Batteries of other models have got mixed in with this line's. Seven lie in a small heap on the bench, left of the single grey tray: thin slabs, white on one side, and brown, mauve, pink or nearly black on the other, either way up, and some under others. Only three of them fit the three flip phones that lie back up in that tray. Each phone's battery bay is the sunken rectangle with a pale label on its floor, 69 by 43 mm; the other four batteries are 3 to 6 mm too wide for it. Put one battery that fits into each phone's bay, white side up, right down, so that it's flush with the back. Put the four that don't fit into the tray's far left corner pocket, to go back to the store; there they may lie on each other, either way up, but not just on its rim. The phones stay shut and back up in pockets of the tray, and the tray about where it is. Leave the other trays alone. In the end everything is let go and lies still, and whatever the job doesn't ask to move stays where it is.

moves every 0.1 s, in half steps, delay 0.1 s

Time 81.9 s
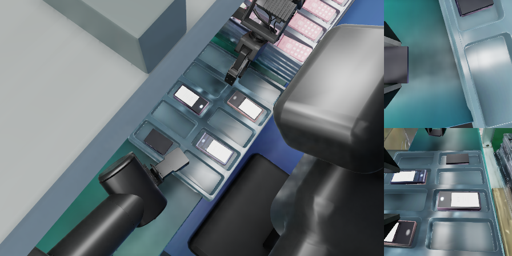C572 R528702350464580452548560564054e618617388 L472729276501600500563499423048e451618221

L510490607501478502500
L513496618501476502500
L516504622501476502500
L516512615501476502500e534560592
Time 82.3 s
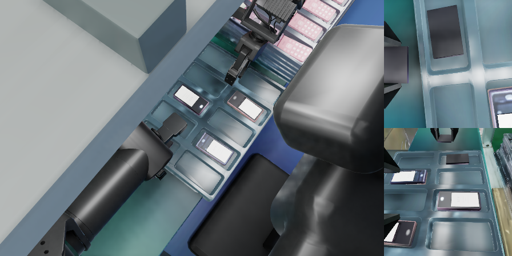C572 R528702350464580452548560564054e618617388 L472727296500600500575500434048e453625236

L515520591500484500500e532550573
L516526568502490499500
L510528537
L504528519
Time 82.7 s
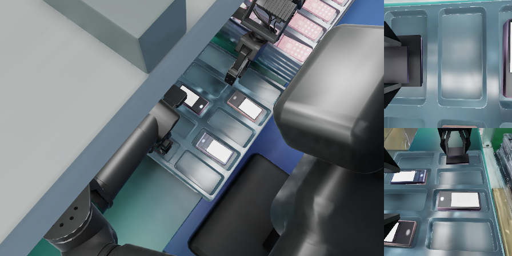C572 R528702350464580452548560564054e618617388 L474731312499600500582501443048e459633250

L502520506
L503512500
L501504502e500494507
Le500492507
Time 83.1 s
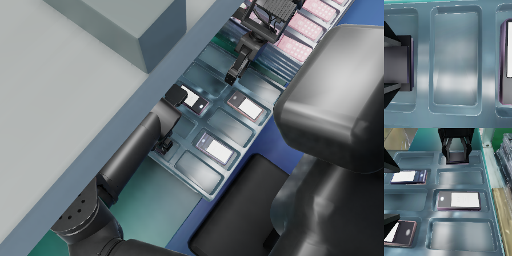C572 R528702350464580452548560564054e618617388 L475734314499600500582501443048e460635252

L498500501500502500514
L500502500500500500509
L500500500500500500506
hold
